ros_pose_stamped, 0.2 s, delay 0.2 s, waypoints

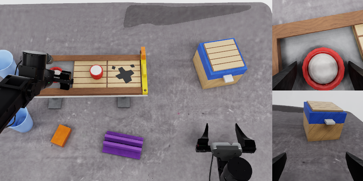R 237 -332 112, 97 -13 -21, -11 -99 10, 88. L 448 206 109, 60 -14 -79, -22 -97 0, 72. Camera -13 -14 928, 43 -6 -90, -6 -100 4
right_pose: {position: {x: 0.2366, y: -0.3317, z: 0.1118}, orientation: {x: 0.777, y: -0.009, z: 0.625, w: 0.074}}
right_gripper: {position: 0.0878}
left_pose: {position: {x: 0.4483, y: 0.2056, z: 0.1093}, orientation: {x: 0.940, y: -0.106, z: 0.322, w: 0.036}}
left_gripper: {position: 0.0718}

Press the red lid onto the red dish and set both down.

left_pose: {position: {x: 0.4483, y: 0.2056, z: 0.1093}, orientation: {x: 0.939, y: -0.107, z: 0.325, w: 0.036}}
left_gripper: {position: 0.0693}
